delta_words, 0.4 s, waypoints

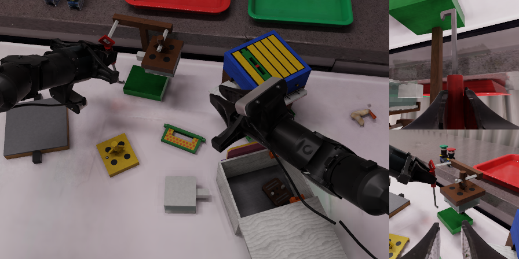R 43 532 386, -68 20 71, 73 1 69, 19. L -180 608 542, 47 56 68, -82 0 57, 14. Camera 752, 0 86 51, 100 0 0

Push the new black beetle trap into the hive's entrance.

R right 0 tipaway 0 open 1 L down 1 away 3 tipleft 1 close 14
